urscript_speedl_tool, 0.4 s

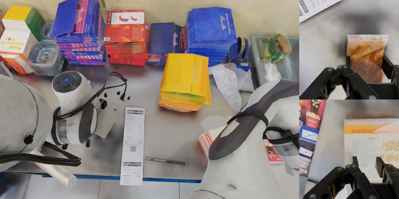R 353 626 157, -6 99 16, -95 -1 -33, 34. L -197 743 228, 0 100 1, -45 1 -89, 55. Camera 753, 1 91 41, 100 -1 0

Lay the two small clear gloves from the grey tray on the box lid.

speedl(in_tool([-0.002, 0.003, -0.002, 0.02, 0.01, 0.00]), a=5) # right
rq_move(104) # right
speedl(in_tool([-0.002, 0.001, 0.000, 0.00, 0.00, 0.00]), a=5) # left
rq_move(170) # left
